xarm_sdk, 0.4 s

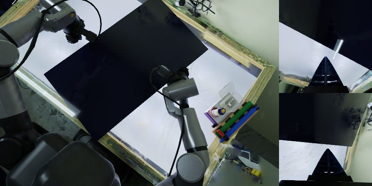R 608 -94 60, 52 11 -85, 85 7 53, 0. L 461 442 58, 10 5 -99, -96 -27 -11, 0. Camera 249 -66 927, 18 9 -98, 60 -80 4
right.set_servo_cartesian([607.8, -94.1, 60.4, 148.1, -3.4, 96.8])
right.set_gripper_position(0)
left.set_servo_cartesian([460.6, 441.8, 57.8, -173.7, 1.3, -74.4])
left.set_gripper_position(0)

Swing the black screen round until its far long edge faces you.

right.set_servo_cartesian([608.5, -96.3, 61.3, 147.9, -3.4, 96.5])
left.set_servo_cartesian([460.3, 440.6, 52.7, -173.7, 1.3, -74.4])
